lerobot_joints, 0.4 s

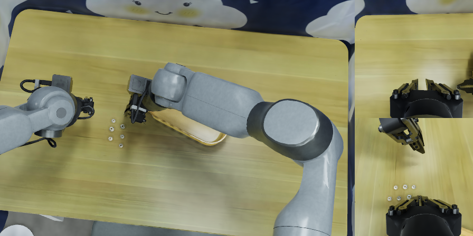R joints 22 83 -97 65 73 -22 -26, 504 144 46, 1 44 -90, 100 -2 0, 8. L joints -16 -34 78 -99 -121 22 -46, 514 251 92, 42 -1 -91, 0 -100 0, 20. Camera 114 -41 1333, 29 3 -96, 11 -99 0
{"right_j1.pos": 22.3, "right_j2.pos": 83.2, "right_j3.pos": -96.7, "right_j4.pos": 65.3, "right_j5.pos": 72.5, "right_j6.pos": -21.6, "right_j7.pos": -26.0, "right_grip.pos": 9, "left_j1.pos": -16.2, "left_j2.pos": -34.1, "left_j3.pos": 77.9, "left_j4.pos": -99.1, "left_j5.pos": -121.3, "left_j6.pos": 22.5, "left_j7.pos": -46.0, "left_grip.pos": 23}

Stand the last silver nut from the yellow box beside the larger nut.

{"right_j1.pos": 19.7, "right_j2.pos": 82.3, "right_j3.pos": -93.8, "right_j4.pos": 67.6, "right_j5.pos": 78.4, "right_j6.pos": -26.6, "right_j7.pos": -15.9, "right_grip.pos": 3, "left_j1.pos": -16.2, "left_j2.pos": -34.1, "left_j3.pos": 77.9, "left_j4.pos": -99.1, "left_j5.pos": -121.3, "left_j6.pos": 22.5, "left_j7.pos": -46.0, "left_grip.pos": 23}
